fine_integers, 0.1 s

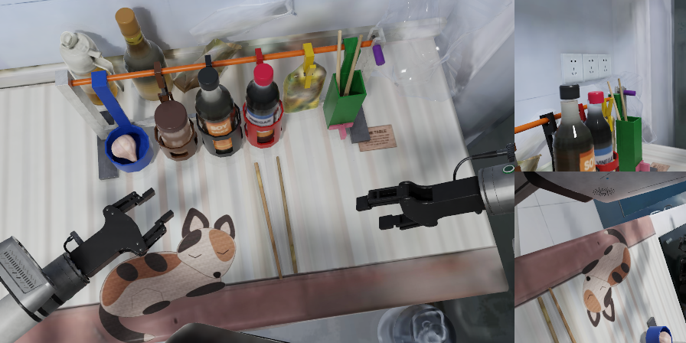R 311 -126 281, -19 74 -64, 10 67 74, 59. L 269 194 208, 81 -57 -13, -58 -81 -4, 39. Camera 137 6 892, 31 7 -95, 21 -98 0
31138,-12581,28102,-161,-26709,-12006,5881,26912,19419,20772,20027,-6837,17765,3934

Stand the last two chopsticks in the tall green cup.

31989,-9408,22539,1868,-28255,-8986,5842,26914,19419,20771,20024,-6823,17759,3980
